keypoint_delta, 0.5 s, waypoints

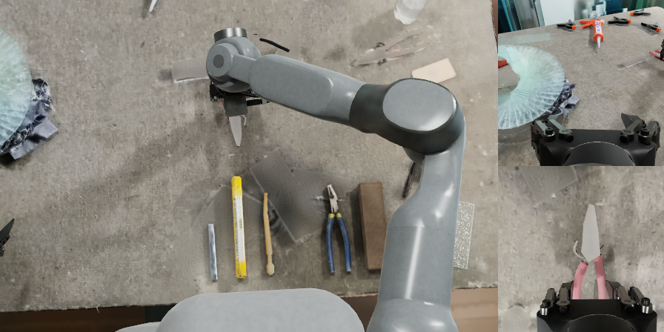R -37 1255 444, -2 99 15, -99 0 -15, 50. L -483 1095 159, 28 59 76, 94 0 -35, 89. Camera 1311, 0 97 22, 100 0 0

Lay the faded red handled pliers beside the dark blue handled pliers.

R441490435356489426442463454
